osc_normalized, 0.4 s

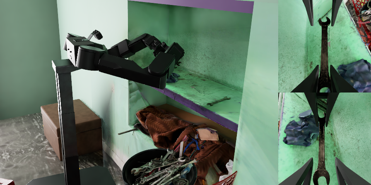R 548 -108 179, 45 73 -51, 75 -1 66, 41. L 556 -5 164, 41 -75 -52, -77 2 -64, 20. Camera -327 -1708 626, 35 87 -34, 93 -37 0

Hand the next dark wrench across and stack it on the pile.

[-0.002, 0.005, -0.005, 0.000, 0.000, 0.000, 0.17, -0.003, 0.002, -0.001, 0.000, 0.000, 0.000, 1.00]
